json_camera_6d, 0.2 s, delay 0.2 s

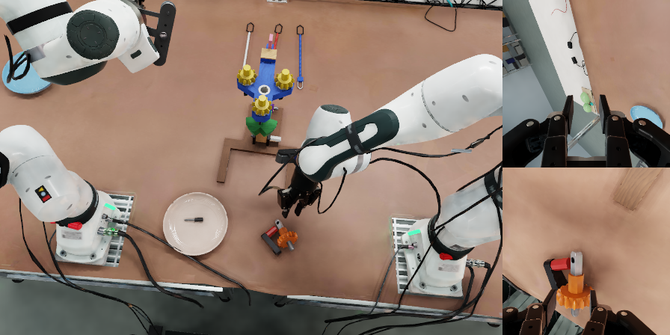R 119 134 1101, -23 78 58, 90 -6 44, 42. L -258 -349 852, -8 -45 89, -29 86 41, 32. Camera 1153, 1 -39 -92
{"right": {"position": [0.119, 0.134, 1.101], "rotation": [-0.379, -0.622, 0.685, 0.895, -0.060, 0.441], "gripper": 0.042}, "left": {"position": [-0.258, -0.349, 0.852], "rotation": [0.952, 0.228, 0.202, -0.294, 0.865, 0.408], "gripper": 0.032}}

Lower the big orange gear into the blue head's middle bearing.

{"right": {"position": [0.109, 0.169, 1.124], "rotation": [-0.379, -0.623, 0.684, 0.895, -0.059, 0.443], "gripper": 0.041}, "left": {"position": [-0.258, -0.349, 0.852], "rotation": [0.952, 0.229, 0.202, -0.294, 0.865, 0.408], "gripper": 0.032}}
